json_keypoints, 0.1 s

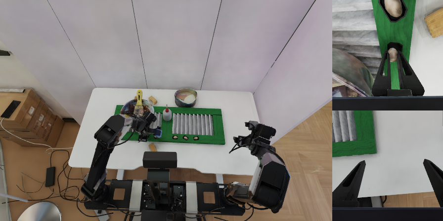R 258 -411 185, 57 -6 -82, -10 -100 0, 97. L 333 123 42, 21 -3 -98, -97 11 -21, 14. Camera -117 -37 1054, 53 3 -85, 3 -100 -2
{"right": {"points": [189.2, -404.3, 283.0, 263.7, -353.4, 184.7, 252.3, -469.3, 185.1]}, "left": {"points": [307.8, 126.6, 159.3, 316.3, 124.5, 38.4, 349.0, 120.9, 45.5]}}

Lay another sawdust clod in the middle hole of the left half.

{"right": {"points": [188.9, -404.5, 282.8, 263.5, -353.0, 184.6, 252.0, -470.0, 185.0]}, "left": {"points": [307.8, 126.6, 159.2, 317.7, 124.4, 38.7, 347.7, 121.0, 45.1]}}
